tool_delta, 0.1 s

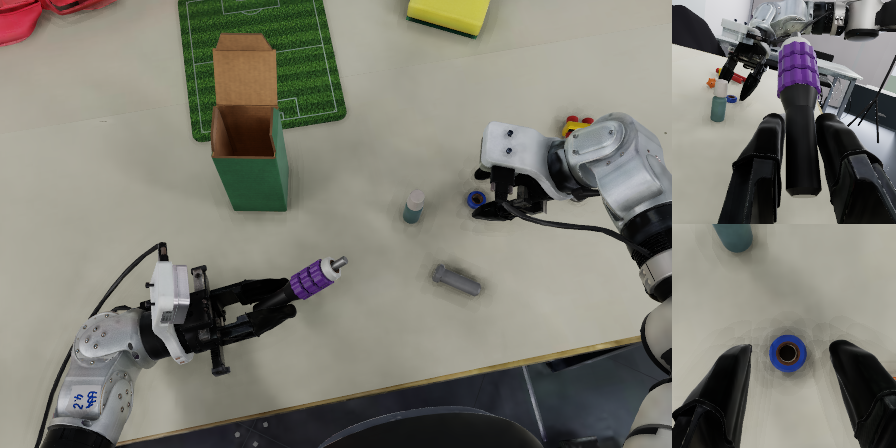R 173 653 281, -58 81 8, 15 1 99, 46. L -56 572 137, 96 -13 26, 22 -24 -95, 16. Camera 672, 0 94 35, 100 0 0

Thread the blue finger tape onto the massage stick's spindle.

R498499503500499500501 L500500500500500500484
